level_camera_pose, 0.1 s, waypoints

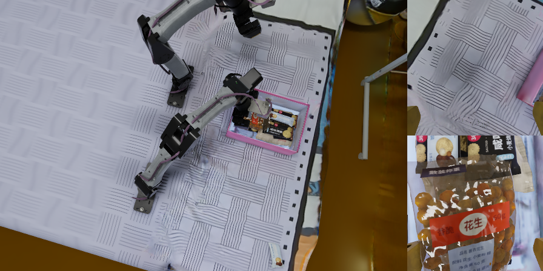R 187 1010 290, 43 88 -18, -31 -4 -95, 93. L 156 776 554, 50 86 13, 26 0 -96, 94. Camera 1097, 0 98 20, 100 0 0
R547753322543588482469496405093 L539694389550586513526500404094

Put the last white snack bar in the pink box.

R547737313543588480463496407094 L539694388550585514526500403094
